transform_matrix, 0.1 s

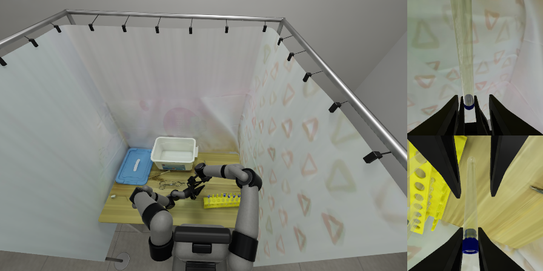R 389 -19 212, 2 -29 -96, 87 48 -13, 15. L 371 13 171, 55 -83 9, 84 54 -11, 32. Camera -88 6 1235, 64 1 -77, 5 -100 2
right matrix: -0.497 0.867 0.017 0.389 0.829 0.481 -0.287 -0.019 -0.257 -0.129 -0.958 0.212; gripper: 0.015
left matrix: -0.047 0.836 0.547 0.371 -0.138 0.537 -0.832 0.013 -0.989 -0.114 0.090 0.171; gripper: 0.032

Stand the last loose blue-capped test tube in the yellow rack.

right matrix: -0.479 0.876 0.052 0.384 0.833 0.473 -0.287 -0.027 -0.276 -0.094 -0.956 0.223; gripper: 0.008
left matrix: -0.049 0.836 0.546 0.369 -0.133 0.536 -0.833 0.017 -0.990 -0.114 0.085 0.171
